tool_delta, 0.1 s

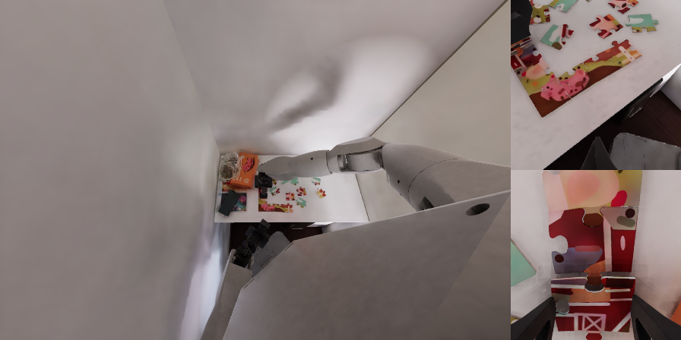R 46 958 354, 1 100 0, -100 1 3, 52. L 44 847 104, 47 63 62, 79 1 -61, 0. Base. Head -38 65. Camera 983, 0 90 44, 100 0 0

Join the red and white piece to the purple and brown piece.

R498497502501500501495 L500500500500500500500 B500500500
